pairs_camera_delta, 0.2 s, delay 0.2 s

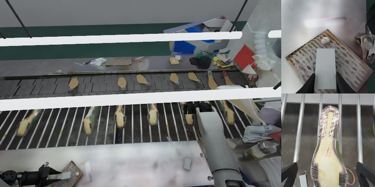R 346 101 970, -4 5 100, 100 -6 4, 86. L -431 439 732, 71 31 63, 22 76 -62, 30. Base. Camera 900, 0 -63 -78

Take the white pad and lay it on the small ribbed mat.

R: position x=+5 y=-2 z=+2 rotation rx=+0.3 ry=+0.7 rz=+0.9 grip=+2 | L: position x=+0 y=+0 z=+0 grip=-10 | base forward=+0 left=+0 turn_left=+0.0
